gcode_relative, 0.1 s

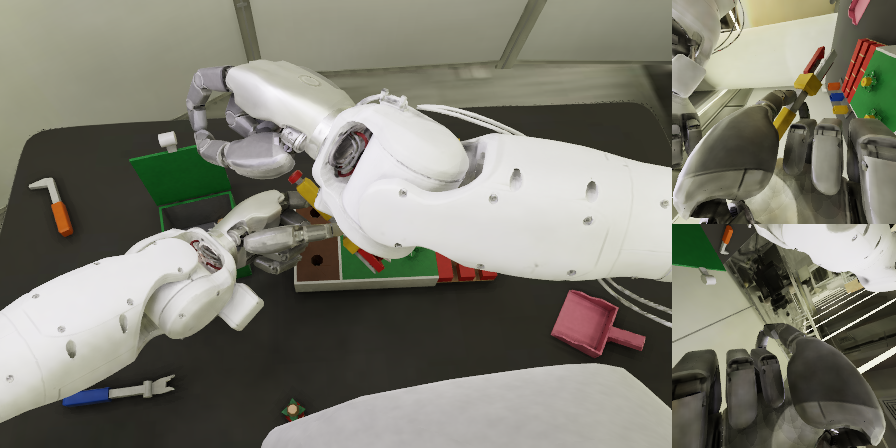R 482 197 367, 10 82 -56, -97 -3 -23, 0, tips -41 -88 189, -40 -90 189, -28 -73 100, -8 -77 94, 10 -85 84. L 460 54 200, -9 -99 -6, 79 -3 -62, 10, tips -44 84 190, -45 102 189, -28 77 99, -7 79 94, 11 86 83. Camera 174 71 766, 45 -2 -89, -4 -100 0

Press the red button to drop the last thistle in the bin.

T2 G91 G1 X-1.3 Y-10.1 Z5.0 A-6.2 B4.8 C0.7 S0.0
